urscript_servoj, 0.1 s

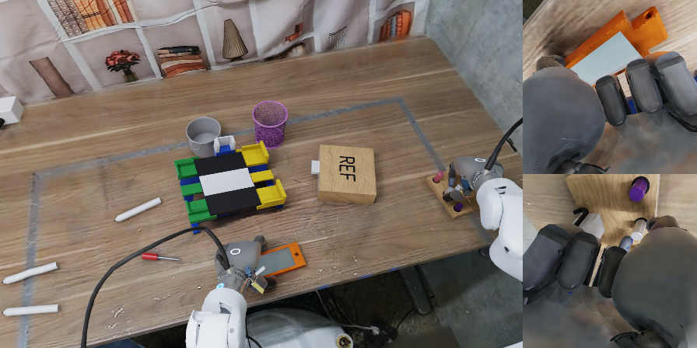R joints -88 -48 10 -122 -51 -40 37, 420 -490 34, 3 -4 -100, -72 69 -5, 26, tips -34 -151 227, -30 -183 227, -10 -145 131, 11 -149 125, 27 -153 115. L joints 75 27 37 -129 78 28 -35, 363 -10 10, 2 -34 -94, 100 6 0, 56, tips -35 133 238, -35 201 238, -4 146 139, 19 148 135, 33 153 123. Camera 48 86 875, 53 -15 -83, -27 -96 0
servoj([-1.5302, -0.8402, 0.1712, -2.1225, -0.8942, -0.7068, 0.6408]) # right
rq_move(185) # right
set_thumb([-0.034, -0.151, 0.227]) # right
set_index([-0.030, -0.183, 0.227]) # right
set_middle([-0.010, -0.145, 0.131]) # right
set_ring([0.011, -0.149, 0.125]) # right
set_little([0.027, -0.153, 0.115]) # right
servoj([1.3136, 0.4695, 0.6425, -2.2480, 1.3609, 0.4919, -0.6023]) # left
rq_move(103) # left
set_thumb([-0.035, 0.133, 0.238]) # left
set_index([-0.035, 0.201, 0.238]) # left
set_middle([-0.004, 0.146, 0.139]) # left
set_ring([0.019, 0.148, 0.135]) # left
set_little([0.033, 0.153, 0.123]) # left

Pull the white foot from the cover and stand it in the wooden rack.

servoj([-1.5565, -0.8727, 0.2367, -2.1938, -0.8922, -0.7290, 0.7221]) # right
rq_move(169) # right
set_thumb([-0.035, -0.150, 0.227]) # right
set_index([-0.030, -0.184, 0.227]) # right
rq_move(219) # left
